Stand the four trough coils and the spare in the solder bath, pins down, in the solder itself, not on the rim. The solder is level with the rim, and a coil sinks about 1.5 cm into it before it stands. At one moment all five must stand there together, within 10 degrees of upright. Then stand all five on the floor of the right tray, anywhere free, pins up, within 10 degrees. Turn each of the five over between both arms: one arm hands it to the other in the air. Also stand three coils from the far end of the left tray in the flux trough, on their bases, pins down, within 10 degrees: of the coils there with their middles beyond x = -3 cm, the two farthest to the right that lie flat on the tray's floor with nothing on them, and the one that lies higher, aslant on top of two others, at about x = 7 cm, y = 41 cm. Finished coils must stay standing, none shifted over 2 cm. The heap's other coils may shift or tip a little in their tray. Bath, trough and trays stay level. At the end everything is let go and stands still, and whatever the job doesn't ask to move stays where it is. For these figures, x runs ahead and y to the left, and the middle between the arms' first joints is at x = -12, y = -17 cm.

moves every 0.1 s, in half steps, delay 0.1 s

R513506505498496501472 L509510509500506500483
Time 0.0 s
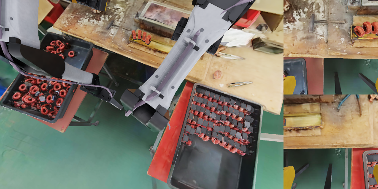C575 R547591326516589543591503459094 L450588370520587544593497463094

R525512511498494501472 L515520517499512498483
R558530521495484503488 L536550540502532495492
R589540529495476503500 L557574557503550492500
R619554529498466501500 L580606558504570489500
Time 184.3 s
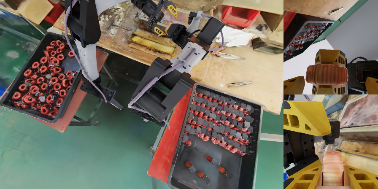C575 R533609359450529581565575513022 L531604362581533452558441557071

R578472440495524485490 L423500567529496495500
R604480434487540473490 L407534585545490501500
R624494429476552463490 L394556595556486507500
R633514412460564461490 L376572593564484519500
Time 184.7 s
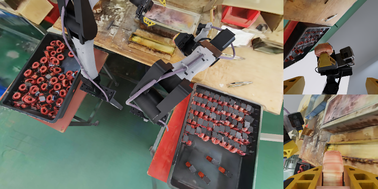C575 R541612349459538583564577497022 L520600371584535459553434553071

R637528397449572462490 L362576584565482527500
R632528377444576464490 L351566574568484532500
R623526361439576469490 L344556563566484538500
R607522345436576472490 L339558553562486544500
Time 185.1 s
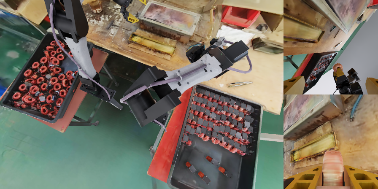C575 R559619334493563577567561457022 L499610388585551483553425540071

R594516333437576474490 L333562544558488548500
R579504322438576476490 L327564532551490553500
R564500314435576479490 L323562523547490558500
R554496312440574490490 L321560508541492560500
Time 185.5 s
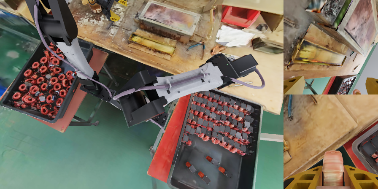C575 R571626306524586544547530417022 L471618398572568513565427522071

R550492309446574497490 L320556497536492563500
R556488313460574505490 L318554483530494565500
R561490317472574511490 L319552471525494568500
R551500320482572519490 L321552457518494571500
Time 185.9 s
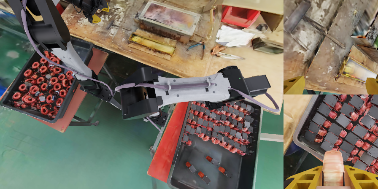C575 R577628278529595511513507401022 L443625400550580533580443515071

R539506323490570522490 L323550446511494572500
R524508324497568521490 L324548430502494572500
R511510325500566520490 L325546418495494571500
R493516327502564519490 L337546415488490565500
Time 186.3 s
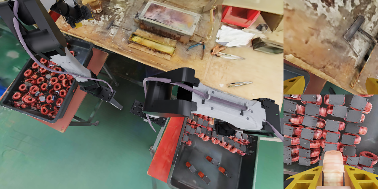C575 R582632250514599500476503403022 L416631394521587544593468518071

R480522333502562519490 L349546416482486557500
R474538358503552516490 L364550424479478541500
R473552380501544513490 L371552432478470528500
R478570420501530506490 L379558439476462515500
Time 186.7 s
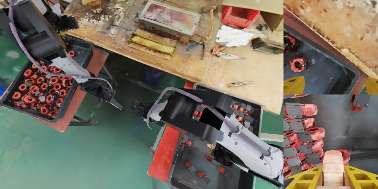C575 R578640227501600503448503415022 L392636386495590543595491530071

R487584444497522503490 L384574444472458506500
R484586474498514505490 L394572448475458503500
R475584489502512510490 L400554456482458504500
R480560490502510508490 L424532465487466506500
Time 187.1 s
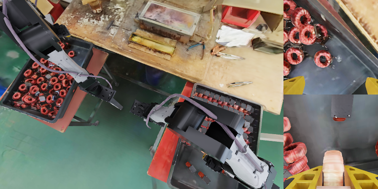C575 R577651220501600503442503419022 L377645380488593534589495546071

R483538486498510505490 L444524469489474505500
R492514484496510502490 L473518475488484503500
R496498482496508500490 L488514479489492501500
R496496482496508500490 L494510483492494502500
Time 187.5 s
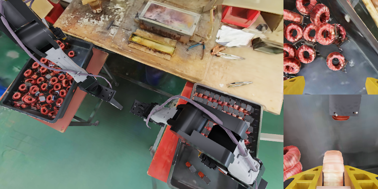C575 R576658220499600504441503419022 L369648377483594530582497558071

R496496482496508500490 L494510483492496502500
R496496482496508500490 L494510483490496502500
R496496482496508500490 L494510483490496502500
R496496482496508500490 L492510484490496502500
R497496484496508500490 L492510484490496502500
R500496487496506500490 L494510483490496502500
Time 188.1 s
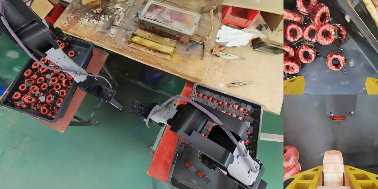C575 R575658220498600504440502420022 L369648377483594530581497558071

R502496490496506500490 L494510483490496502500
R503496492497504499490 L494510483490496502500
R503496492 L494510483490496502500
R504496494 L494510483492496502500
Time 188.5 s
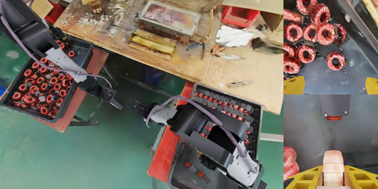C575 R575658219498600503440502420022 L369648377483594530581497558071

R504496494 L495510485492496502500
R506496493 L497510488494496501500
R504496494 L497510488493496499500
R506496493 L499508489495498498500
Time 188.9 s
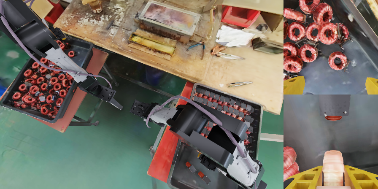C575 R575658219498600503440502420022 L368648376481594528581498559071

R506496493 L498508490
R506496493 L498508492
R506496493 L498508490
R504496494 L498508490
R504496494 L498508492
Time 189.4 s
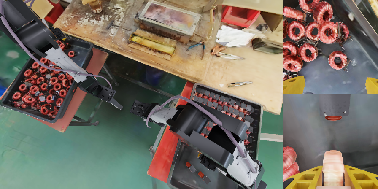C575 R575658219498600503439502420022 L368648376482594528581498559071

R504496494 L498508492
R504496494 L498508492
R504496494 L498508492
R504496494 L498508492
R505496496 L498506492
R503498497 L497504493
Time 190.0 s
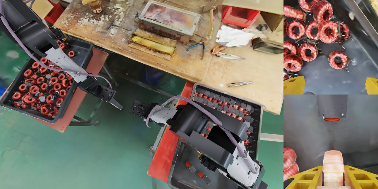C575 R575658218498600503439501421022 L368649375482595527581498559071

L497502495
hold
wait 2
R502512499 L496502500499492498500
R500524500 L493504503501486493500
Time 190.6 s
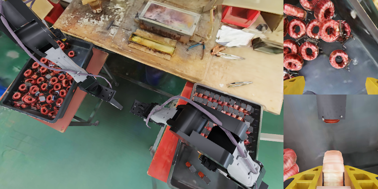C575 R575658218499600503438501421022 L368649375482595527580499559071

R498536501 L485504509507466481500
R489548510 L478504515511448471500
R483548515505500506490 L471506522516426458500
R477544517506500508490 L471508529518414450500
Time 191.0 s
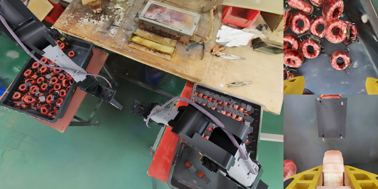C575 R578661216502600500438501421022 L364650375486596523568492573071

R479532516505500506490 L470510531520404444500
R481526516505500506490 L472510531520400442500
R481522516505500506490 L476512529517400441500
R481522516505500506490 L479514530513404443500
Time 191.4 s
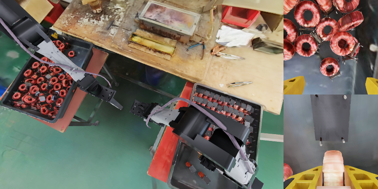C575 R578663216502600500438501421022 L357653378499597525523476594071

R481522516505500506490 L486522531511422453500
R481522516506500508490 L495530531510436460500
R481520516506500508490 L505534529507460472500
R481520516505500506490 L511534528507476481500
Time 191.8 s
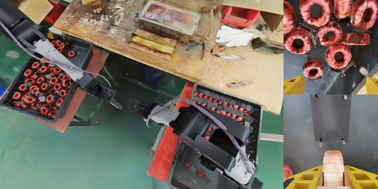C575 R578664216502600500438501421022 L353658381509595528480474594071

R483518515505500506490 L507526525507488490500
R481516516505500506490 L506518523506494495500
R481516516505500506490 L510514517504496494500
R483516515505500506490 L510510513504498494500
